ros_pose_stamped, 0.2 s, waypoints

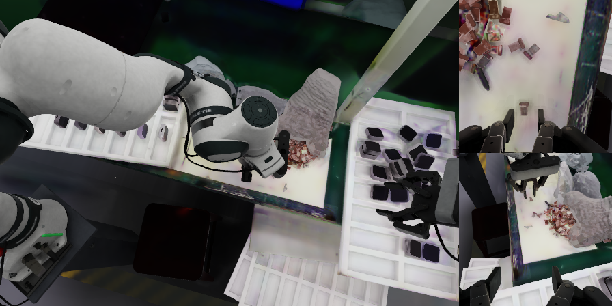R 550 -315 204, -11 63 -77, 98 18 0, 66. L 479 6 27, -1 -1 -100, -89 -45 1, 33. Camera 245 -95 853, 27 20 -94, 58 -81 0
right_pose: {position: {x: 0.5501, y: -0.3151, z: 0.2038}, orientation: {x: -0.604, y: -0.720, z: -0.219, w: 0.263}}
right_gripper: {position: 0.0660}
left_pose: {position: {x: 0.4792, y: 0.0058, z: 0.0267}, orientation: {x: 0.852, y: -0.523, z: -0.003, w: 0.007}}
left_gripper: {position: 0.0333}

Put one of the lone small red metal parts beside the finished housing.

right_pose: {position: {x: 0.5501, y: -0.3152, z: 0.2041}, orientation: {x: -0.603, y: -0.721, z: -0.219, w: 0.263}}
right_gripper: {position: 0.0665}
left_pose: {position: {x: 0.4858, y: 0.0005, z: 0.0146}, orientation: {x: 0.848, y: -0.530, z: 0.000, w: 0.000}}
left_gripper: {position: 0.0335}
